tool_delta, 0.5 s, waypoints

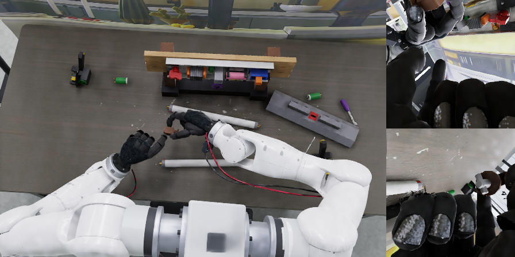R -58 1110 394, -92 23 -32, 26 -26 -93, 25, tips 4 -137 203, 5 -168 194, 2 -128 109, 15 -127 98, 24 -125 89. L -79 1055 344, 88 39 29, 22 -85 48, 17, tips -9 147 188, -4 165 183, -18 123 105, -6 123 92, 0 126 80. Camera 1253, 1 94 34, 100 -1 0

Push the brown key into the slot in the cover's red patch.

R487518486496492505475 L500501500500500500502t501501500i501499499r500500500
